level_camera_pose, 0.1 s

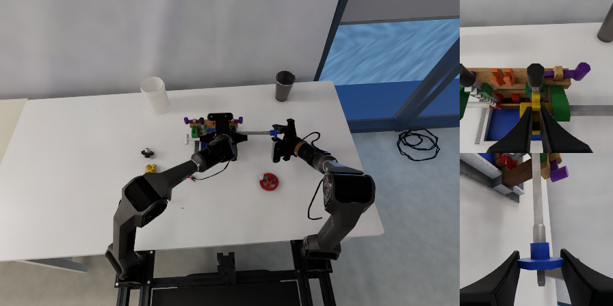R 153 842 557, -51 41 76, 1 -87 49, 46. L -42 821 544, -1 70 72, 100 1 0, 9. Camera 979, -2 87 49, 100 3 0
R538711389449541576501413549046 L489705386499570572600501500009

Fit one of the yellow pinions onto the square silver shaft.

R536711389449542575502413549000 L489705386499570572600501500000
